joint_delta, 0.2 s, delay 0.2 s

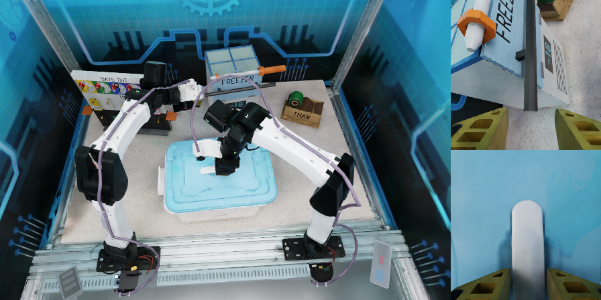R joints 49 101 106 -81 -13 -40, 209 -3 224, -3 33 -94, 100 3 -2, 24. L joints -17 109 100 -28 34 64, 476 61 256, 47 -73 -51, -81 -13 -57, 35. Camera -183 2 945, 53 -3 -85, -5 -100 0

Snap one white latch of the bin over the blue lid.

R505487461554493503486 L500500500500500500501
